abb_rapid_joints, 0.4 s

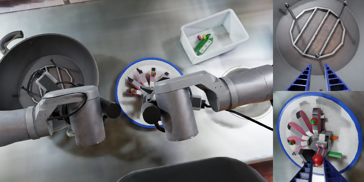R joints -78 -49 71 -127 -56 92 110, 348 -94 120, 33 -10 -94, -90 26 -34, 20. L joints -74 52 -75 -120 45 104 -36, 403 205 120, 47 40 -79, 64 -77 0, 27. Camera 155 11 838, 30 -5 -95, -17 -99 0
T_ROB_R: MoveAbsJ [-77.9,-49.3,71.1,-126.7,-56.4,91.6,110.4], vmax, fine, tool0;
T_ROB_R: g_MoveTo 19.9;
T_ROB_L: MoveAbsJ [-74.1,51.8,-74.7,-119.8,44.8,104.1,-35.7], vmax, fine, tool0;
T_ROB_L: g_MoveTo 26.7;

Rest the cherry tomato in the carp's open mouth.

T_ROB_R: MoveAbsJ [-77.6,-49.0,71.7,-126.2,-55.4,90.9,110.3], vmax, fine, tool0;
T_ROB_R: g_MoveTo 14.4;
T_ROB_L: g_MoveTo 27.6;
